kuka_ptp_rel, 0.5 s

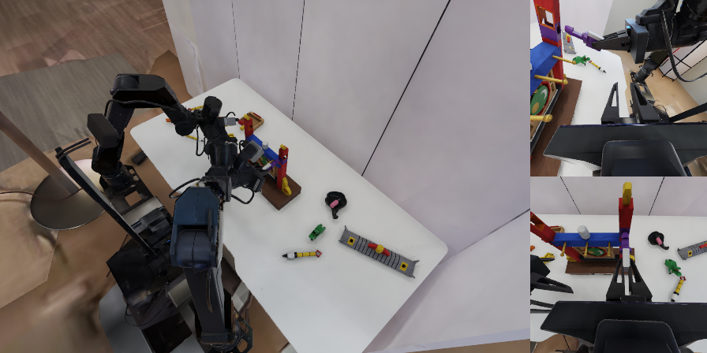R joints 48 106 -57 -8 -38 29, 351 -91 212, 86 1 -51, 2 -100 1, 10. L joints -26 123 -49 -55 -71 -8, 300 8 200, -15 -98 -12, -90 8 44, 23. Camera 30 -471 900, 37 43 -82, 76 -65 0

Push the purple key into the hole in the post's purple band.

R: PTP_REL {A1 -0.55, A2 0.73, A3 -0.23, A4 -0.98, A5 0.54, A6 -0.57}
R: GRIP(0.0)
L: GRIP(23.6)
